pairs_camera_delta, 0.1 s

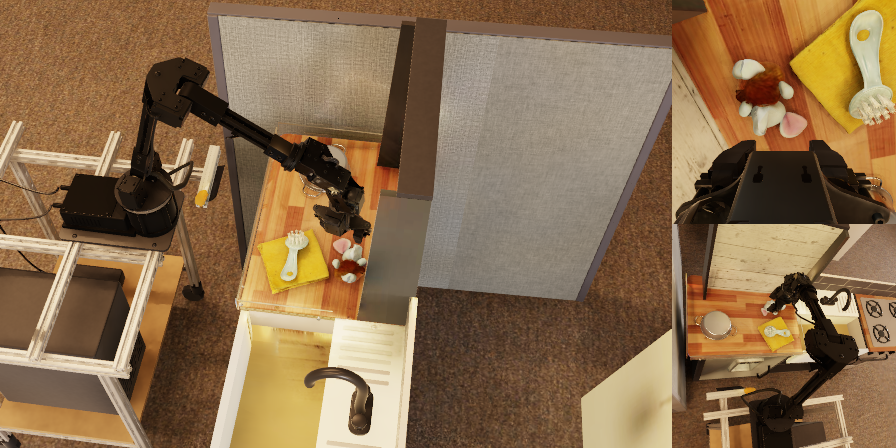R 14 11 1378, 9 46 88, -91 -32 26, 42. Camera 1209, 0 -57 -82

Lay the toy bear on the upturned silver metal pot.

position x=+6 y=+3 z=-2 rotation rx=-3.1 ry=-1.9 rz=+0.7 grip=-1
